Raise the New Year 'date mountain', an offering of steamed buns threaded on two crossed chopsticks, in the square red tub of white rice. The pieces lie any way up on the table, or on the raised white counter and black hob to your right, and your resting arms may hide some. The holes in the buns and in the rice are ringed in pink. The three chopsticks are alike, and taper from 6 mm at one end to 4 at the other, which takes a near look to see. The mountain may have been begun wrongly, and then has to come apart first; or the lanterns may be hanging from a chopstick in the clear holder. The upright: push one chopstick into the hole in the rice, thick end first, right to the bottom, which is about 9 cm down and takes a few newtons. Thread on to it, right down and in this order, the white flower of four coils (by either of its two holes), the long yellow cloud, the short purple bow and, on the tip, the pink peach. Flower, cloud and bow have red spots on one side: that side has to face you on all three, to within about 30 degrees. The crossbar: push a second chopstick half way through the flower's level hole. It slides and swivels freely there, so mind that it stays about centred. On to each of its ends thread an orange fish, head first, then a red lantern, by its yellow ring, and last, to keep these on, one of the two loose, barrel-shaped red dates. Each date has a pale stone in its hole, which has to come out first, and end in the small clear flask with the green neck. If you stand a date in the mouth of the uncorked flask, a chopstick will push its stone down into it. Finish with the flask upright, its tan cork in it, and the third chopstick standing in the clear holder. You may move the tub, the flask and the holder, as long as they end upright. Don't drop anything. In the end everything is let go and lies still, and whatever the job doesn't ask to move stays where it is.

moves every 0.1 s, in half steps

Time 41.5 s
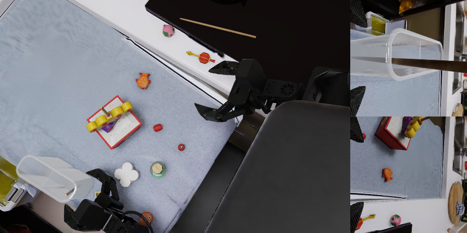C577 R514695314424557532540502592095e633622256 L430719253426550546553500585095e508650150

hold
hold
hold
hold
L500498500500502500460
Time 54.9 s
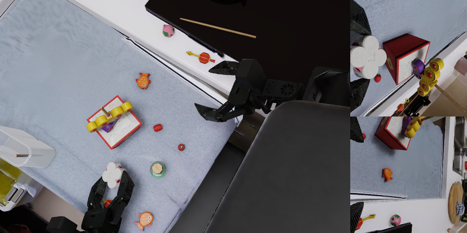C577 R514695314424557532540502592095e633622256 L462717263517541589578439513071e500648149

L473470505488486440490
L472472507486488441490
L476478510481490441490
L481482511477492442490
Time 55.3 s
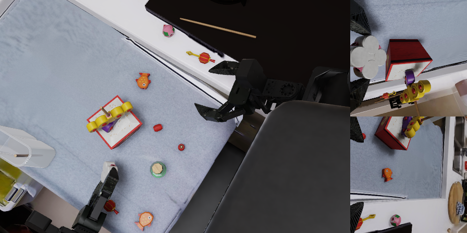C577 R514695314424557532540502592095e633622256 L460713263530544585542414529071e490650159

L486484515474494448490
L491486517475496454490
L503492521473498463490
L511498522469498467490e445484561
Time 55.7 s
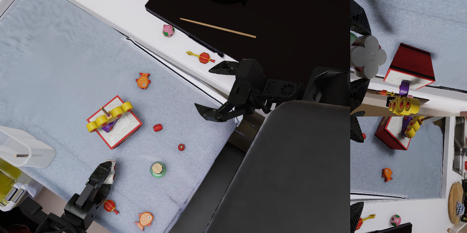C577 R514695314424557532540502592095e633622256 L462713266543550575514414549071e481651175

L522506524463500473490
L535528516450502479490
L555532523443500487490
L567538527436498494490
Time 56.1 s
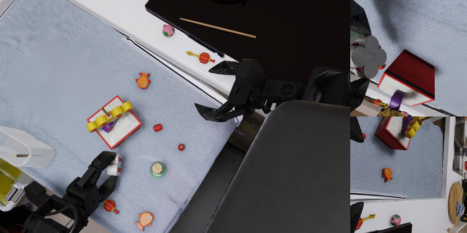C577 R514695314424557532540502592095e633622256 L465717269546565561507429570071e480651183

L574540519441498498490e546520503
L578534514451500499490e535514488
L556532504478506502490
L516534500
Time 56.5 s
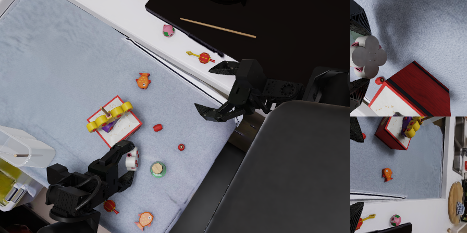C577 R514695314424557532540502592095e633622256 L476725272545578543506449586071e485654183

L499526498
L500516500e479492492
L499510503e479492489
L500512496
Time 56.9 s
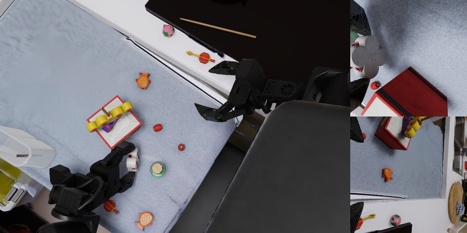C577 R514695314424557532540502592095e633622256 L476728272545578543506450586071e482652182

L500508500
L498508501
hold
Le491496493
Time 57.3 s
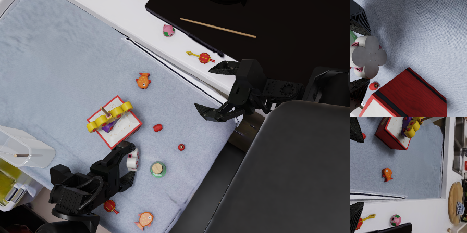C577 R514695314424557532540502592095e633622256 L475729272545578543506449586071e482652183

Le493496492
L500502496
L500502496
L501502497
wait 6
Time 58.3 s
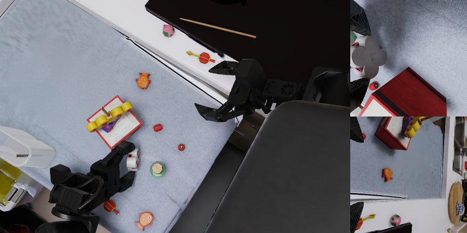C577 R514695314424557532540502592095e633623257 L475729272545578543506449586071e481652182

R489500497500494500460 L501502497498500501514
R478500494500486500460 L501502497498500501514
R451496487501470497460e502528597 L501502497500500500512
R430496484502458496468e492544631 L499498503502500499506
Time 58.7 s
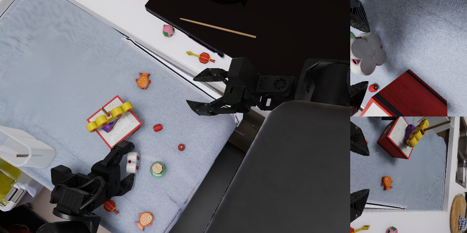C577 R508696311422559520526503596055e632627268 L476730271545579542506450586084e481652181

R402486479506442499485 L491486496
R391488477505436497494 L483472491e485492479
R388486483507436496500 L474456483e483490468
R386484484508438498500 L470450476
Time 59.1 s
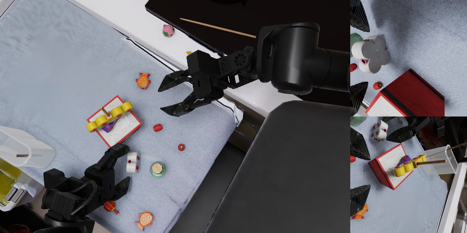C577 R489695304423562484482502598045e620637297 L473724268546578542506450586084e479651177

R399484490506448499500 L475438485506502510500
R416486496504456500500 L480430491509502518500
R436488498504466500500 L486404492516506530500
R450490502504476500500 L483386491521508539500
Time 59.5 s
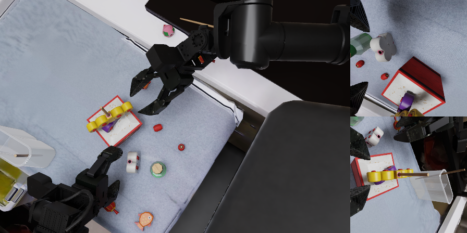C577 R474694301432564464454501589045e602640316 L468708266534582546517446582084e481650167

R465494500503486501500 L475376485524510548500e503474412
R478496502503490501500 L469376479526510555500e500466409
R491498501 L462386471529512560500
R495498503 L459398471530514562500
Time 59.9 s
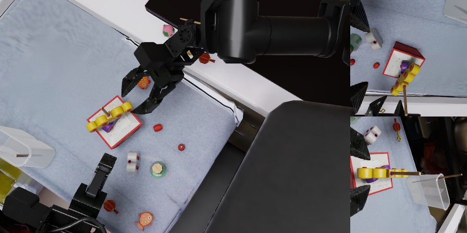C577 R471693301434564460448500586045e596640319 L461684262505579561546444569084e485645150

L455420464528514563500
L452432463530512562500
L457456463526510555500
L477478474515506533500e564480455
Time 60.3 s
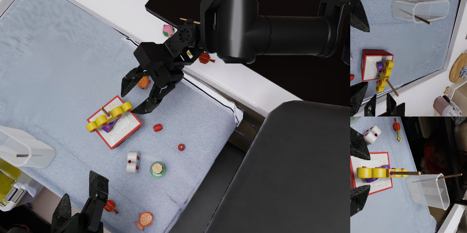C577 R470693301434564460448500586045e596640319 L451672256480562576573458554084e499641138

L481482472516506535500e566460440
L466484471525510553500
L472494465527514561500
L489508469524516556500e577454461
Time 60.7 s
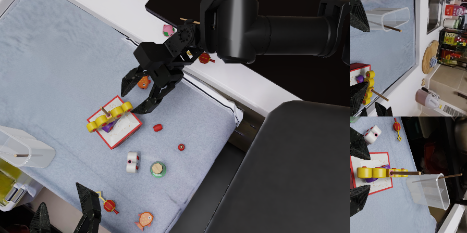C577 R470693301434564460448500586045e596640319 L442667252466537586588481543084e513633128

L498522473519514547500e556482488
L498524480513508530500
L494516490511504522500
L494508494506502515500
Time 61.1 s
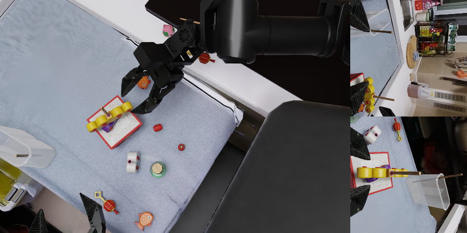C577 R471693301434564460448500586045e596640319 L441670248464520591593498537084e520632127

L496506498505502509500
hold
hold
hold
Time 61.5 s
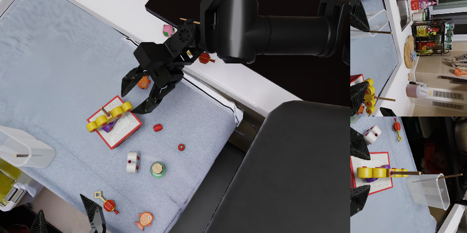C577 R471693301434564460448500586045e596640319 L441670248465517592593500536084e520633128

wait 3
R493506497
R489512493
R475520482
R466526478
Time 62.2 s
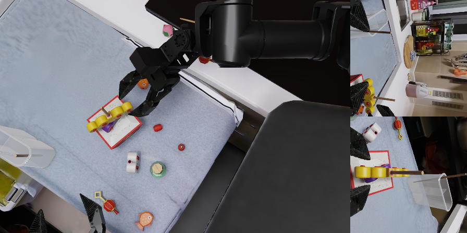C577 R468697299435565461448500586045e593642318 L441670248465517592593500536084e520633128

R468522477
R474518483
R479510489
R486506492
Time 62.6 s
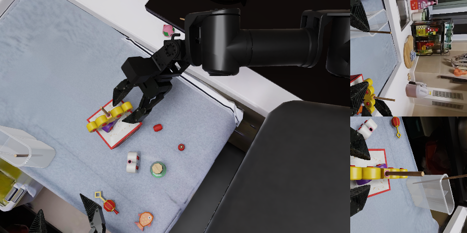C577 R464701296435565461448500586045e589644316 L441670248465517592593500536084e520633128

R491500496
R496498498
hold
hold
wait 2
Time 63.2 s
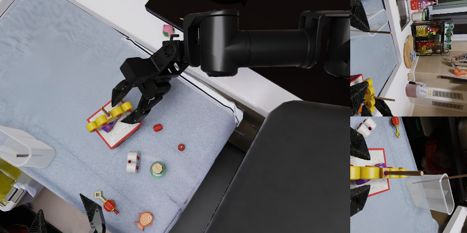C577 R463701296435565461448500586045e588644316 L441670248465517592593500536084e520633128

R499498498500502500460
R499498498500502500460
R499500498500500500464
R500500500500500500479
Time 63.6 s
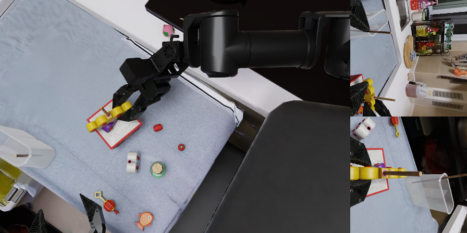C577 R463700296434565461449500586022e588644316 L441670248465517592593500536084e520633128

R500500500500500500479
R500500500500500500479
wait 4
R500486500
R500472500
R498448501
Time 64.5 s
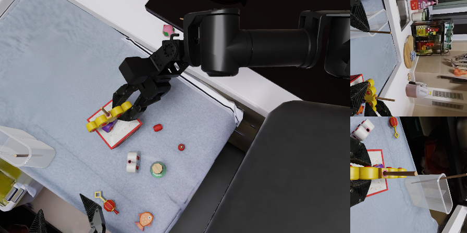C577 R463697296435565461449500586022e588644317 L441670248465517592593500536084e520633128

R498434504
R497428502
R497430502
R497428502
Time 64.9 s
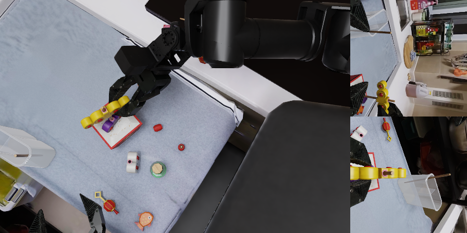C577 R463685296435565461449501586022e587643319 L441670248465517592593500536084e520633128

R495428503
R495428503
R496428500
R497426502
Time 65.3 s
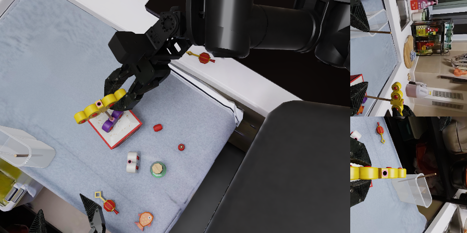C577 R464672296435565461449501586022e584642322 L441670248465517592593500536084e520633128

R496424500500500504490
R501440502503500512490
R508456502503500517490
R534482506505504527490
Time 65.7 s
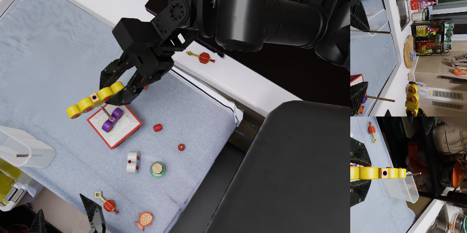C577 R464659297428558463450493586022e588641321 L441670248465517592593500536084e520633128

R546488510507506540490
R572516508504508537490
R561526505502506522490
R564536506501506521490
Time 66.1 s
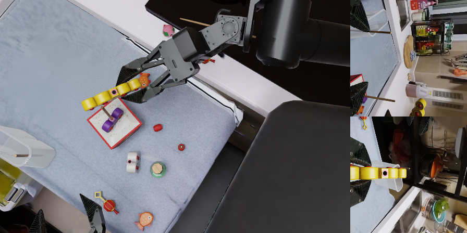C577 R473657298413537468457475587022e614637307 L441670248465517592593500536084e520633128

R545514506503504524490
R564542511499508517490
R572538515500510528490
R583568518497510518490
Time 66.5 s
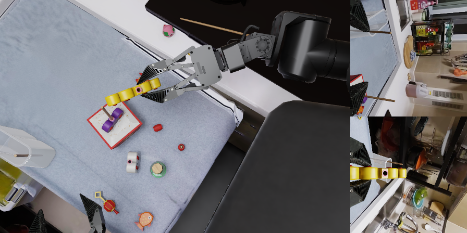C577 R484661300406519472467465588022e626632295 L441670248465517592593500536084e520633128

R580582517495510508490
R574590519493510497490
R571602518490510487490
R567612518489510478490
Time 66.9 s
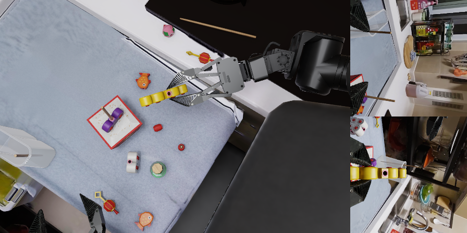C577 R499680304405520477472470591022e630630289 L441670248465517592593500536084e520633128

R561618517489510469490
R556620511489508462490
R552620509487506459490
R546616507488504456490
